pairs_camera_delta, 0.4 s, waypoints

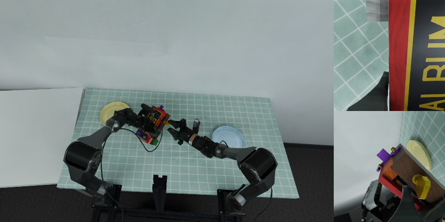R 18 72 953, -74 -39 55, -6 85 53, 42. L -73 88 992, 47 31 82, 71 43 -56, 87. Camera 1025, 3 -53 -85

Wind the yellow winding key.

R: position x=+54 y=+7 z=-1 rotation rx=-1.9 ry=+8.0 rz=+1.7 grip=-4 | L: position x=+0 y=+0 z=+0 grip=-13
